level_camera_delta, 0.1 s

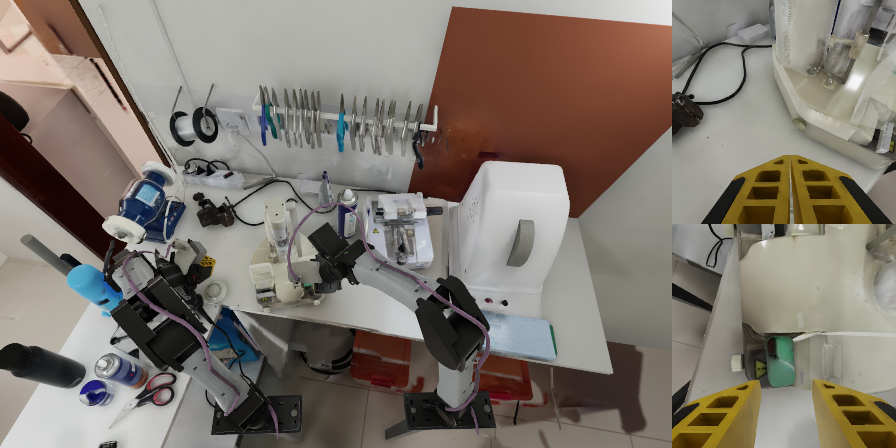R -49 895 401, -42 89 17, -15 -26 95, 33. L -324 862 431, 66 47 59, 67 -1 -74, 0. Camera 1000, 0 84 54, 100 0 0

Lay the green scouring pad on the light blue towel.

R505507494497500497501
